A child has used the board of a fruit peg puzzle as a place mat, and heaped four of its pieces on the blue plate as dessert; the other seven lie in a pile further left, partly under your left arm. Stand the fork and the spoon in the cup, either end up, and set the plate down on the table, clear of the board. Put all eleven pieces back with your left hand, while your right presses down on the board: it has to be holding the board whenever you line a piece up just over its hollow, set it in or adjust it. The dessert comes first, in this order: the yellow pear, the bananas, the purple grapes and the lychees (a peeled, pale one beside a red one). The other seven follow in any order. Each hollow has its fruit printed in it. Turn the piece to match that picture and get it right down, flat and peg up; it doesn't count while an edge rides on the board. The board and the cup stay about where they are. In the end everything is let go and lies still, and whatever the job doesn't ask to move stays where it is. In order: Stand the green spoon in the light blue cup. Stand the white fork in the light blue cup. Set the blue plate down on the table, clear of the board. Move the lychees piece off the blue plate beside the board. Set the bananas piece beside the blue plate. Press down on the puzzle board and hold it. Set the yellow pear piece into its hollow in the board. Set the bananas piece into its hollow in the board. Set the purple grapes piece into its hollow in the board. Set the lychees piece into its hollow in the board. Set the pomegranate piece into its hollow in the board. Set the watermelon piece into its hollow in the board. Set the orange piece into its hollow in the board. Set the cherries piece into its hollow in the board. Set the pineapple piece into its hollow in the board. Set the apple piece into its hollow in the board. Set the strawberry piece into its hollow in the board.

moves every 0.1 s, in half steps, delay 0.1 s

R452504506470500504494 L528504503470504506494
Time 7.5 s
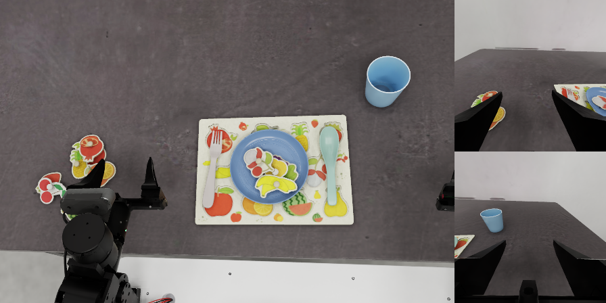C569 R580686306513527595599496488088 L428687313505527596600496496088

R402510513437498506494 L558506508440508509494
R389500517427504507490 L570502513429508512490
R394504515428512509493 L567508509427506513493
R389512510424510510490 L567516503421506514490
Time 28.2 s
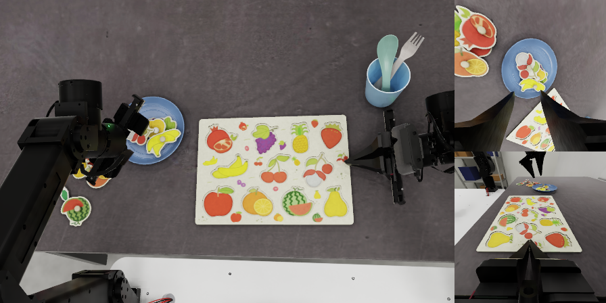C569 R526706313409541502503501600000 L430694325515593534559465572045

L529514517455540526500
L516506506477520514500
L502502493490508509500
L493498487493500506500
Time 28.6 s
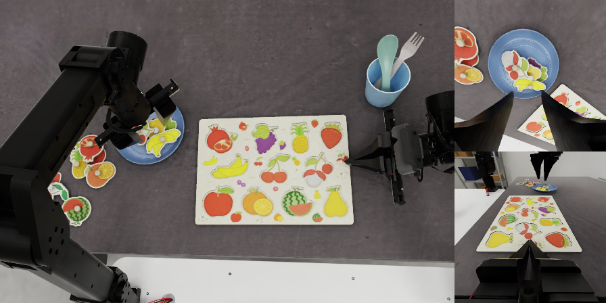C569 R526706313409541502503501600000 L436696330502600502581497559049

L494498493495500505500
L494500493
L496502491
L498500494
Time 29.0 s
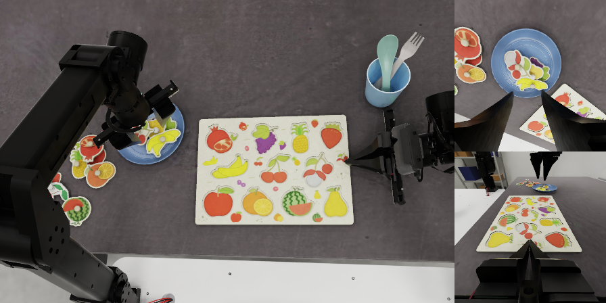C569 R526706313409541502503501600000 L435696330500600501581499558049

L499500496
hold
hold
hold
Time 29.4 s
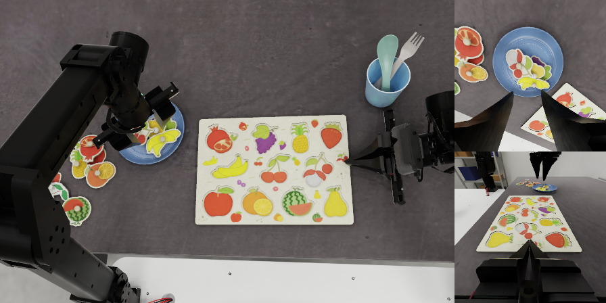C569 R526706313409541502503501600000 L435696329499600500581501558049

L480508511506500482489
L460516521510500466489
L452518529514502457483
L459518531516506457488
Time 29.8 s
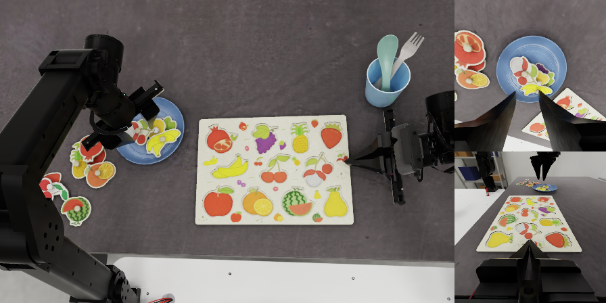C569 R526706313409541502503501600000 L430698331508600502579493560040

L477522524514508465488
L494524516510506477493
L509522510507506488500
L508520508505504495500
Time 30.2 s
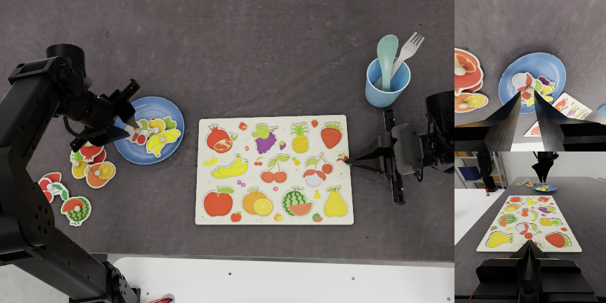C569 R526706313409541502503501600000 L424702335528596508577473558023

L508516506
L509514504
L509508502501502496495
L507502502501502496495
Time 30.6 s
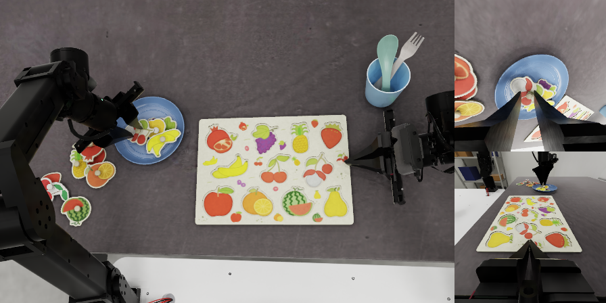C569 R526706313409541502503501600000 L425706335529595509577472557022

L504500501
L504498501
L505498503
L504498501
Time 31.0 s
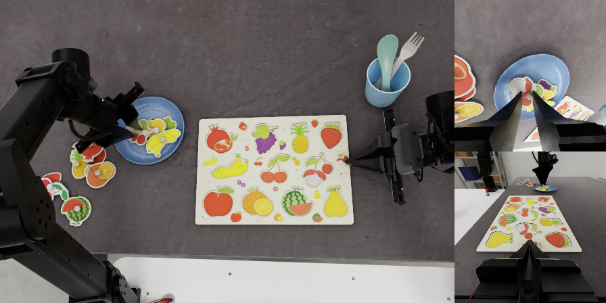C569 R526706313409541502503501600000 L425706335529595508577471557018

L502500501501500498482
L501500502502500499482
L500500500502500499490
L500500500500500500490
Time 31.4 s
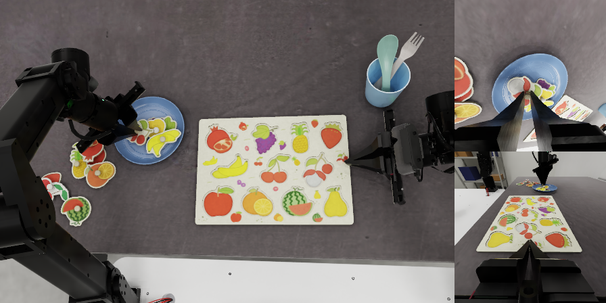C569 R526706313409541502503501600000 L425706336530595509577470557011

L500500500500500500490
L498492499
L494484500
L497470497495500514490
L503462495493500527490
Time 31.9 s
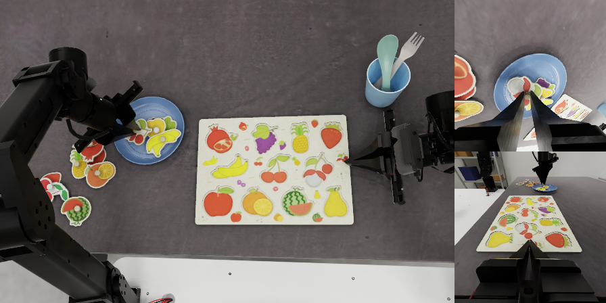C569 R526706314409541502503501600000 L425704336530595509577471557011

L514468492487500545490
L520476491482496556490
L510488491486496541490
L496498491492494519490
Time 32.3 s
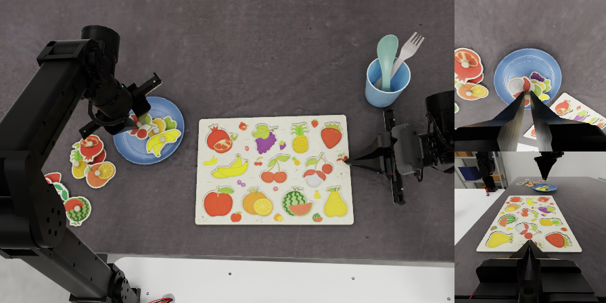C569 R526706314409541502503501600000 L429698335505600502583494555011

L486500495496494507490
L494500500
L496500499
L496500499
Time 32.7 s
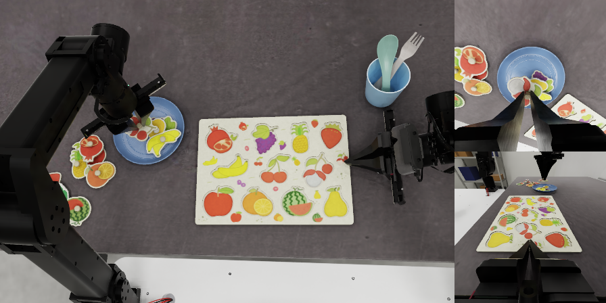C569 R526706314409541502503501600000 L429698335501600500582499557011

hold
hold
hold
hold
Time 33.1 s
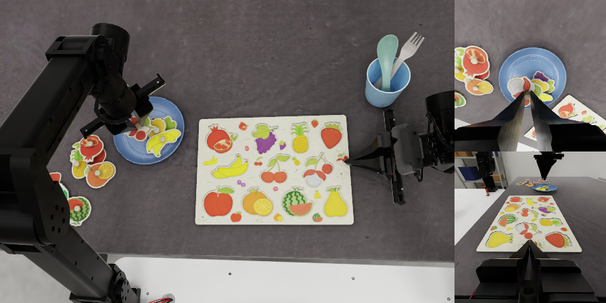C569 R526706314409541502503501600000 L428698335500600499582501558011

hold
L522502457502496499490
L542506417501490498490
L553514401501488496490
L551524412503488495490
L545536426503498495490
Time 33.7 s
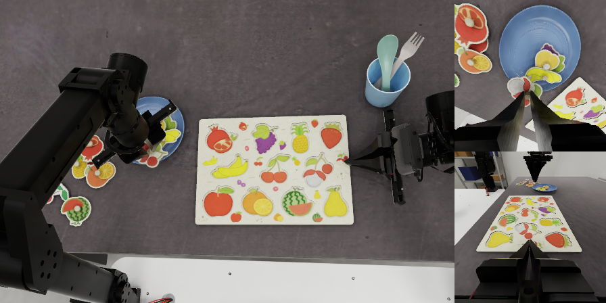C569 R526706314409541502503501600000 L435700319500600499579500561011

L538542438503508495490
L524540465503508497490
L513534486
L506522500
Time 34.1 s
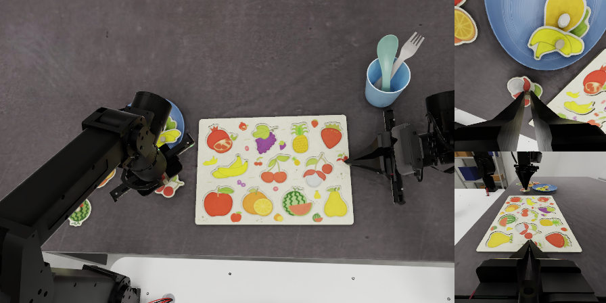C569 R526706314409541502503501600000 L441707308501600500581499558011

L504514501
L502506501
hold
hold
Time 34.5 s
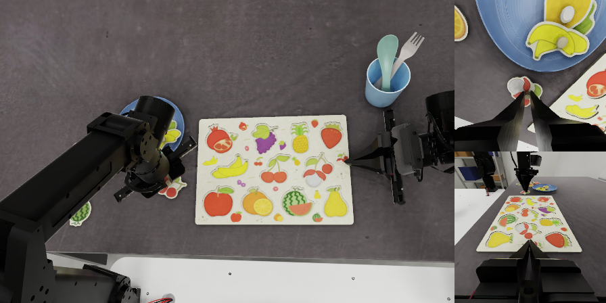C569 R526706314409541502503501600000 L442709309501600501581498558011

hold
L501502498499502498514
L502500499499502498505
L500498500499500498507
hold
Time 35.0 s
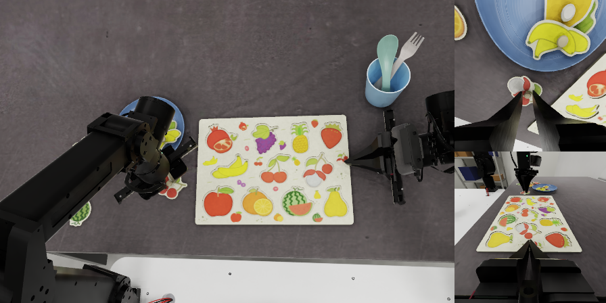C569 R526706314409541502503501600000 L442710308502600501581498558018

L500490500500502500505
L502482499
L498460509500494500500
L496442518502488501500
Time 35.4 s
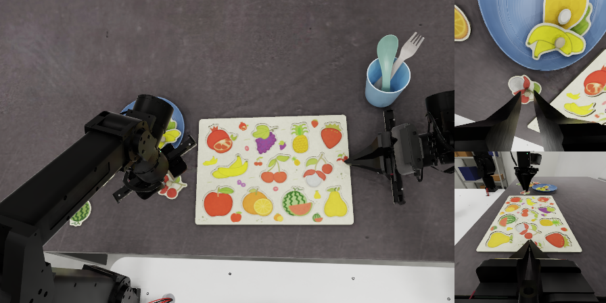C569 R526706314409541502503501600000 L442707309502600501581498558022

L492438541511460501510
L486444557518436499510
L481474569524422498507
L481500571526418495500
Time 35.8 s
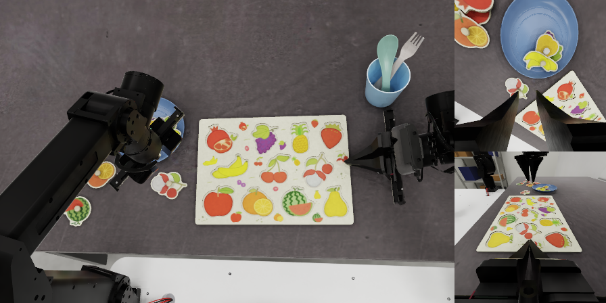C569 R526706314409541502503501600000 L441697316502600509567492573031

L485518568517442495500
L487526559510466497500
L491516536506484500500
L496502518504494501500
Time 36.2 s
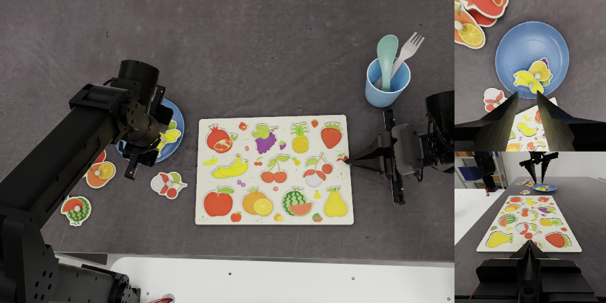C569 R526706314409541502503501600000 L438700328499598519535482592033

L496498507
L497498503
L497498503
L497498503
L497498503
hold
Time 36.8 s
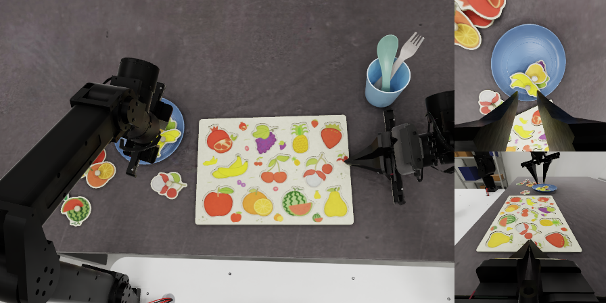C569 R526706314409541502503501600000 L438700329499598520533481592033

hold
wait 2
L500504500500528508494
L500506500500558515494
L501514502500560515491
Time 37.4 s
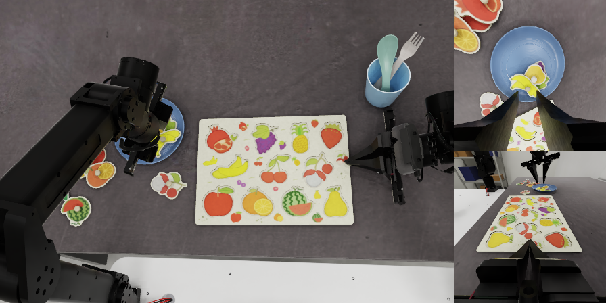C569 R526706314409541502503501600000 L438700330498598520537482591031

L503524503499548513494
L503526505500526508500
L502524506501512504500
L502518506
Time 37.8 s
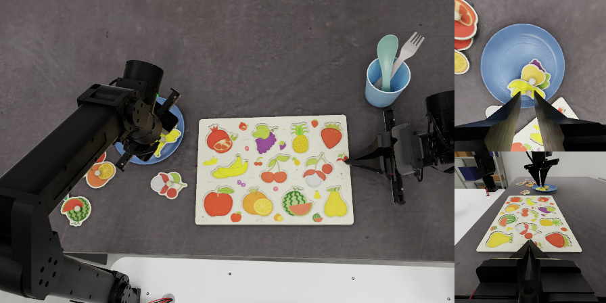C569 R526706314409541502503501600000 L438704330496598520563487576023

L503514503
L503508503502504499495
L502504501500502500495
hold
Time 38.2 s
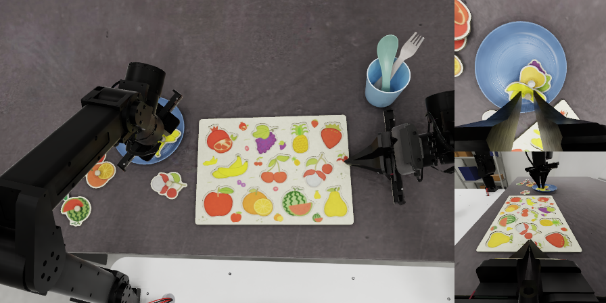C569 R526706314409541502503501600000 L438706331496598521564487576020

hold
hold
hold
L500500500499502498482
L500500500502502499482
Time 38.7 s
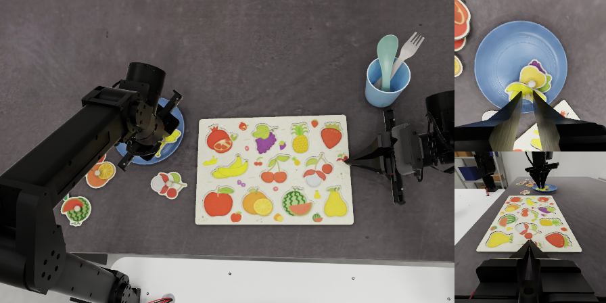C569 R526706314409541502503501600000 L438706331496598520564487575015

L502500499501502498490
L502502499499500498490
L502502499499500498490
L501494498
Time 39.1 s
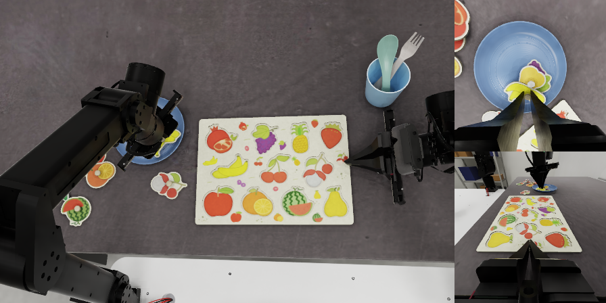C569 R526706314409541502503501600000 L438706331496598521565486575011

L501488498
L502476493496500499490
L506466492492500500490
L513462488472500497490
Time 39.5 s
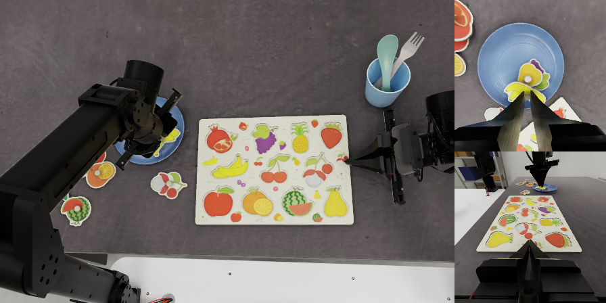C569 R526706314409541502503501600000 L438704331497598520565486575011

L523464486455500493490
L516482483464498495490
L503494481481498499490
L496498486494498502490
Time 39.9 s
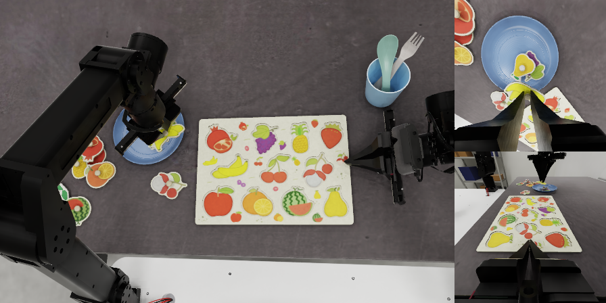C569 R526706314409541502503501600000 L441698330500600502565499576011

L499498496
hold
hold
hold
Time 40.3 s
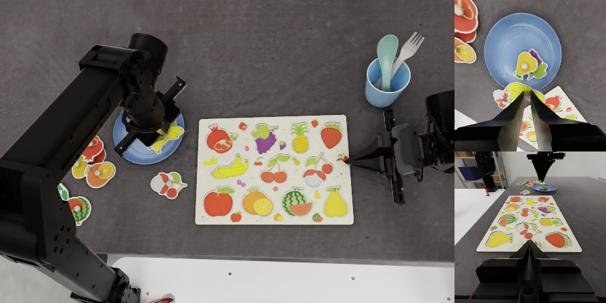C569 R526706314409541502503501600000 L441698329500600500565500576011

hold
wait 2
L521504542500478500490
L545508583501456502490
L555518599502444501490
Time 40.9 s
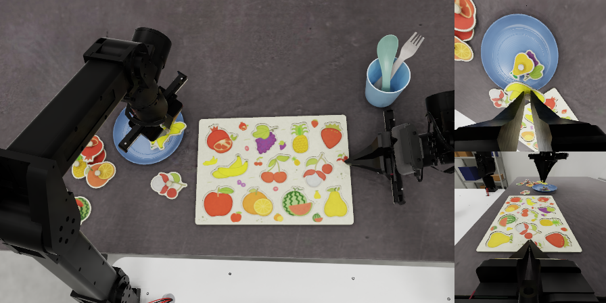C569 R526706314409541502503501600000 L444698334499600500558501581011

L550524588503440503490
L540534572501458502490
L533542562501478502490
L518542537499492502490
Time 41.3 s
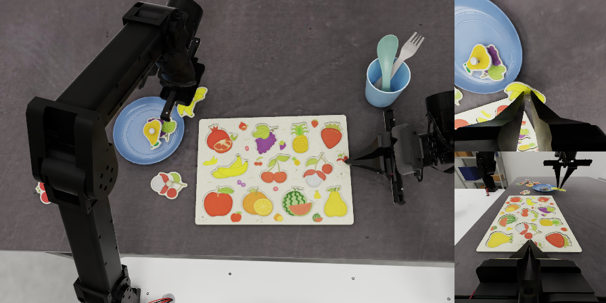C569 R526706314409541502503501600000 L453703351499600501533499595011

L506538517
L502524508
L500516506
L499510502
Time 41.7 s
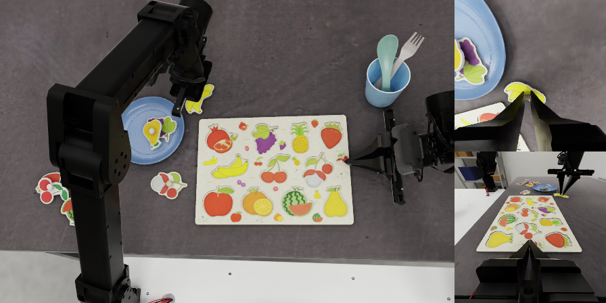C569 R526706314409541502503501600000 L455709355498600501530500595011

L498508501
L498506499
L498506499
hold
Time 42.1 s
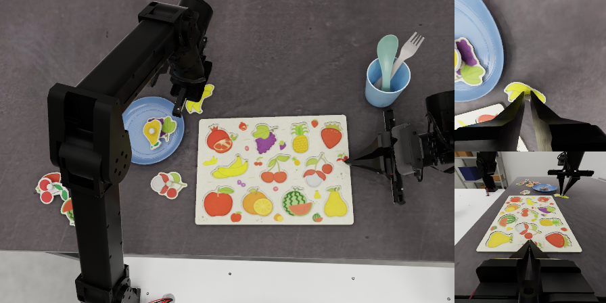C569 R526706314409541502503501600000 L455710355498600501530500595011

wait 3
L498502501500500500514
L498500501500500500505
L500500500500500500507
L500494500
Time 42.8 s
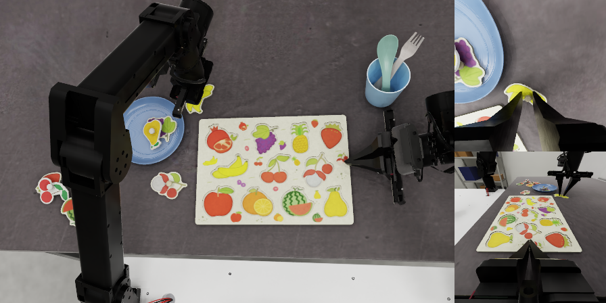C569 R526706314409541502503501600000 L455710355497600500530500595018

L500486500500500500505
L500478500
L495456495501498498500
L489440490503498495500
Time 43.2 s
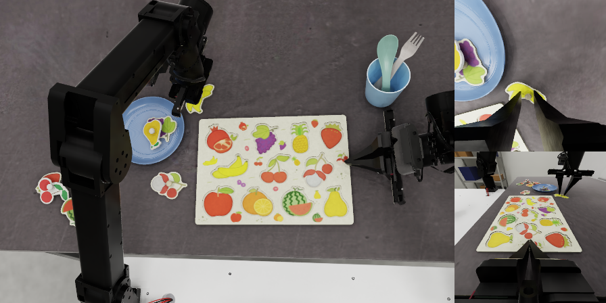C569 R526706314409541502503501600000 L455708355497600500530501595022

L466432472508496483507
L447436454509496473507
L434462445516496459509
L433486443522498449506
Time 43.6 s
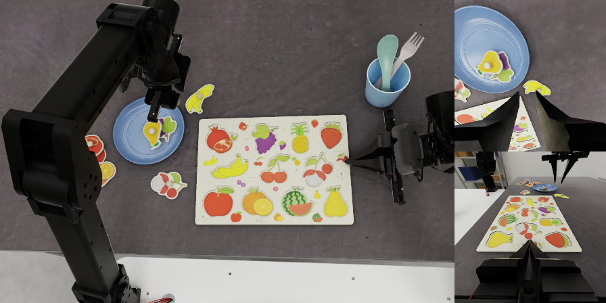C569 R526706314409541502503501600000 L446697348508600505526493596029

L439504450518496458500
L449510462515494471500
L463516470509496481500
L471516477505496488500
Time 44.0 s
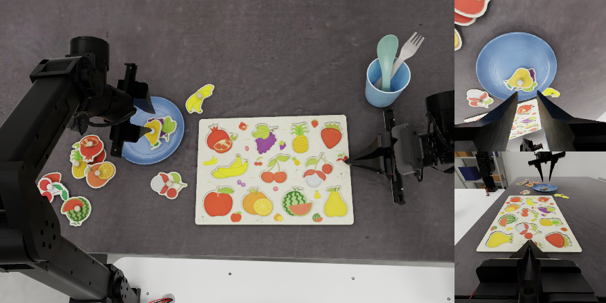C569 R526706314409541502503501600000 L433699336528595514516481597033

L487506491504498493500
L498496501505500495500
L503492505505502497500
L505494505
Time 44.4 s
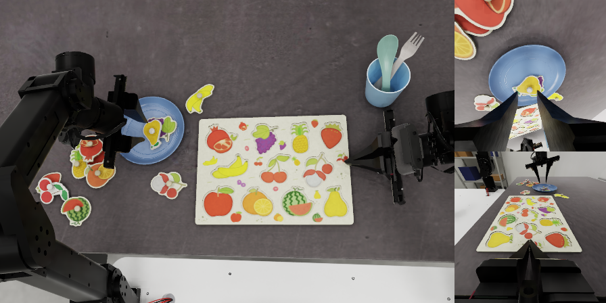C569 R526706314409541502503501600000 L430702334531594515513480597033

L505494503
L505494505
L505496503
hold
hold
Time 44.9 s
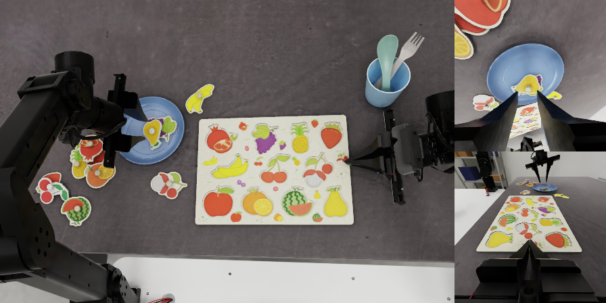C569 R526706314409541502503501600000 L430701334532594516514479597033

hold
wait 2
R501508502 L503512503503500497489
R503518503 L507524504504498493489
R503518503 L508526506503498495492
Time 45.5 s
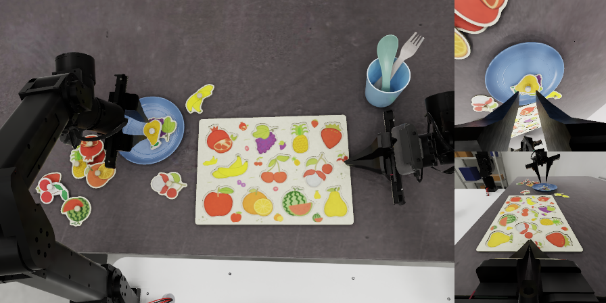C569 R526707313409541502503502600000 L431702334533593517514477596027

R501512504 L506520509
R499510502 L506516507
R498510501 L505514503
R500510500 L501508502
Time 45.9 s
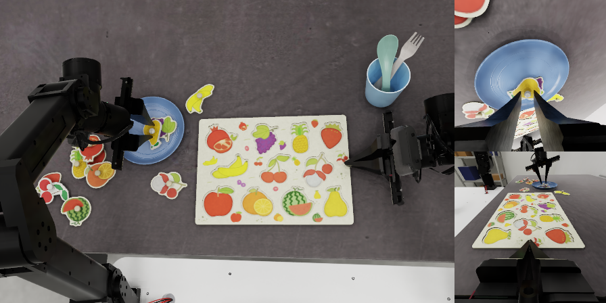C569 R527710314409541502503502600000 L432706335534592518514476596022

R499512498
R501516498 L498502501500498500478
R502520499 L498502501500498500478
R504520499498502494500 L498496499500498500490
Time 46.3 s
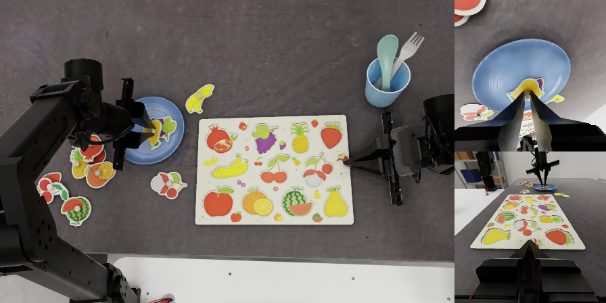C569 R526710314408539502502501600000 L432707335534592518514476596011

R506518498500502492500 L495490497500498500490
R506518498499502490500 L493478496495500505490
R506518498497502490500 L492470492492500510490
R506518498497502490500 L500470492486500526490
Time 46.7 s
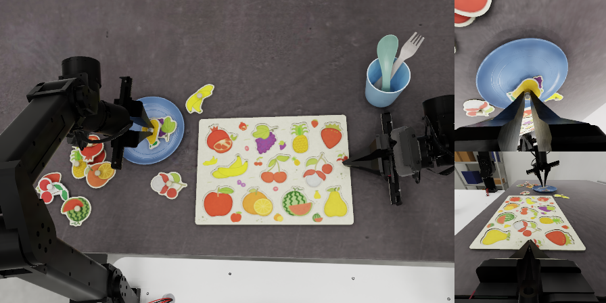C569 R526710314407537502502501600000 L432705335534592518513476596011

R506518498499502490500 L510476489478498541490
R506518498499502490500 L514480490473498548490
R506518498497502490500 L509482487470496551490
R506518500497502490500 L499490488480496534490
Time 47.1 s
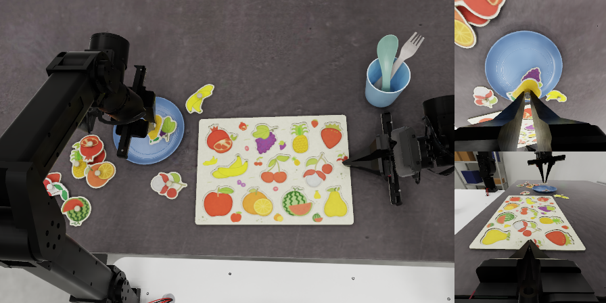C569 R526710314407537502502500600000 L436699335511599506519492598011

R506516500497502490500 L491498488490496517490
R506516500499502490500 L488500493496496507490
R506516500499502490500 L493498498
R506516500499502490500 L493498498
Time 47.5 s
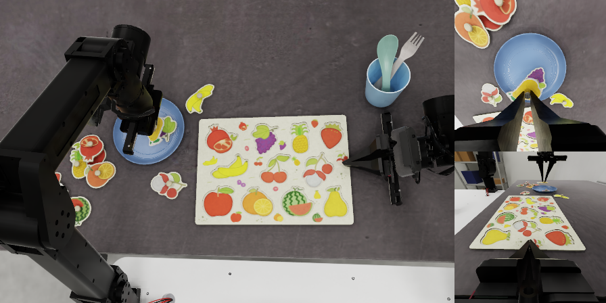C569 R526710314407537502502500600000 L436698334501600500519500598011

R506516500499502490500 L493500498
R506516500499502490500 L496500499
R506516500499502490500
R506516500499502490500
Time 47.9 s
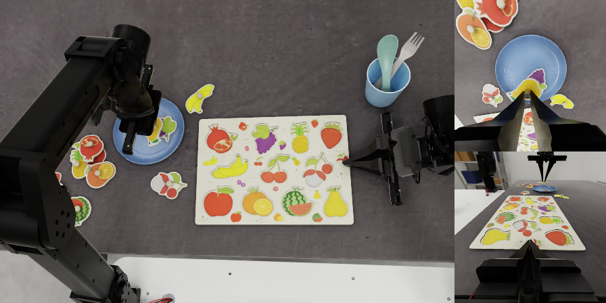C569 R526710314407537502502500600000 L435698334499600499518501598011

R506516500499502490500
R506516500499502490500
R506516500497502490500
R506516500500502492500
R506516500500502492500 L539500482500542500490
R506516500500502492500 L577500463500584500490
R504516501497502490500 L598500456499610498490
R506516500497502490500 L591502460499614498490
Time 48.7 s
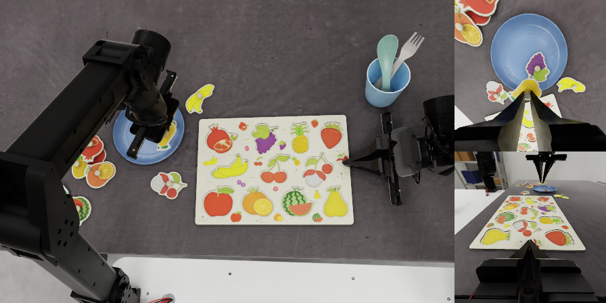C569 R526710314407537502502500600000 L444698329498600499548502588010

R506516500499502490500 L587502463499616496490
R506516500499502490500 L587502461499618496490
R506516500500502492500 L589502460499618496490
R506516500500502492500 L591502462499618496490
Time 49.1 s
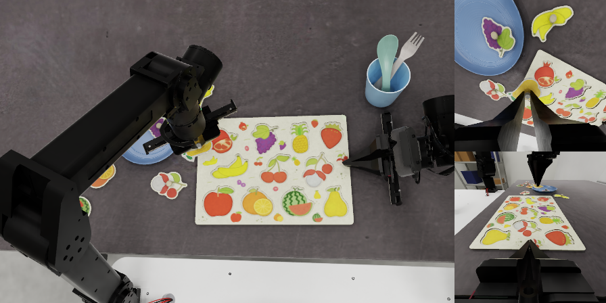C569 R526710314407537502502501600000 L458698323498600499591502542010

R506516500499502490500 L593500461499618496490
R506516500499502490500 L593500459499618496490
R506516500499502490500 L596500456499618496490
R506516500499502490500 L598500456499616496490
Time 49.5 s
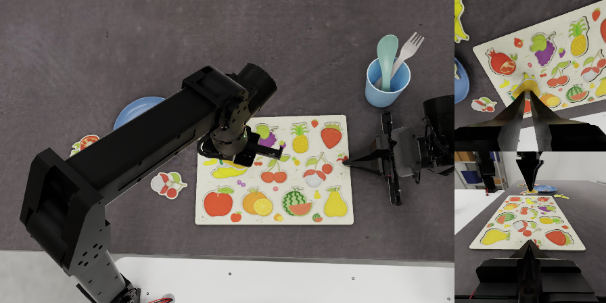C569 R526710314407537502502500600000 L478698314499600500592501461010

R506516500499502490500 L597500454497616497490
R506516500499502490500 L599500453498618499490
R506516500499502490500 L599502451498618499490
R506516500497502490500 L599504451497618497490
